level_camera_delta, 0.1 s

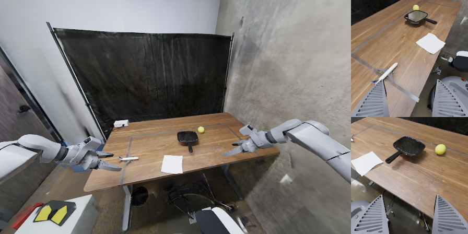R 357 535 506, -41 80 44, 73 0 68, 119. L -345 538 411, 46 77 44, 69 0 -73, 119. Base. Camera 704, 0 50 87, 100 0 0

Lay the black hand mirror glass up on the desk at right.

L500500500 B507507498
